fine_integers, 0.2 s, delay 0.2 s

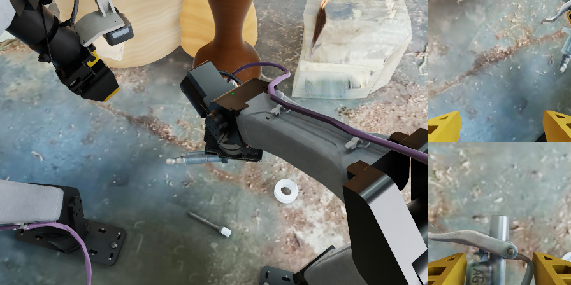R 225 -33 83, 36 0 -93, 10 -99 4, 48. L 224 202 215, 23 -34 -91, -68 -73 11, 62. Camera -127 -81 708, 48 12 -87, 25 -97 0
22457,-3347,8348,30646,1598,5781,4787,22393,20174,21532,26650,-10142,5002,6194

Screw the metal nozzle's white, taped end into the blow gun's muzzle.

23015,-4907,13168,28994,9303,10610,3004,17915,13683,16885,20755,-15951,5376,4241
